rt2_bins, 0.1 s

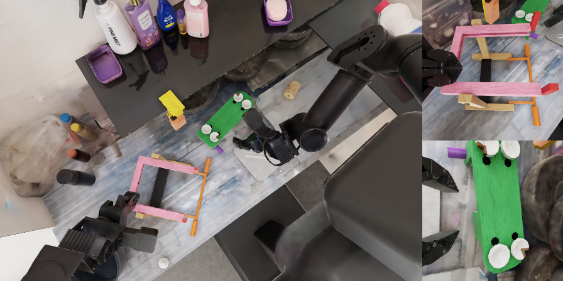R 315 -81 25, 50 5 -87, 10 -100 0, 69. L 317 350 191, 29 -30 -91, -63 66 -42, 0. Camera 188 155 950, 18 -12 -98, -56 -83 0

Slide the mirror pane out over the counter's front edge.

0 128 128 127 128 128 128 81 128 128 128 128 128 128 255
